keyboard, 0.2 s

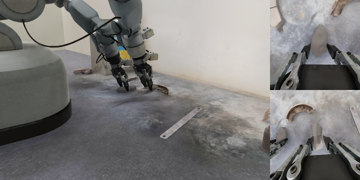R 56 312 926, 28 94 20, 58 0 -82, 35. L -55 365 1079, 27 94 20, 56 1 -83, 53. Camera 382, 0 33 94, 100 1 0

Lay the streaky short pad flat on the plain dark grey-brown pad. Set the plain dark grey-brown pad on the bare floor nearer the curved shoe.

R> x35 L> x41
